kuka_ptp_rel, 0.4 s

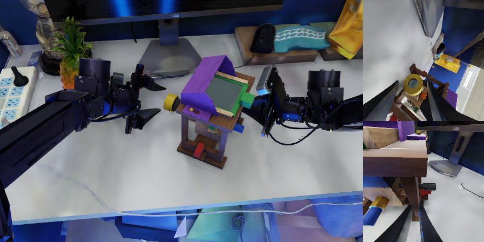R joints -15 118 61 17 -59 -37, 472 -273 70, 59 73 -36, 78 -63 0, 12. L joints -27 146 121 -13 35 -79, 540 -75 77, 30 -81 -51, 44 -36 83, 55. Camera 71 -12 607, 59 -15 -80, -25 -97 0

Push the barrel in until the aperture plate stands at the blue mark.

R: GRIP(0.0)
L: PTP_REL {A1 -1.34, A2 -0.62, A3 0.14, A4 -1.31, A5 -3.22, A6 -1.13}
L: GRIP(56.4)
